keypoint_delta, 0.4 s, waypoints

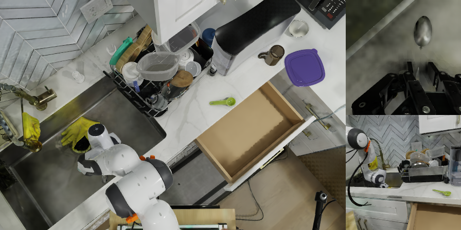R -334 1627 97, -3 93 -37, -100 0 8, 31. Camera 1642, 0 98 21, 100 0 0

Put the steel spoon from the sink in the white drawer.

R502503502470502507530502503
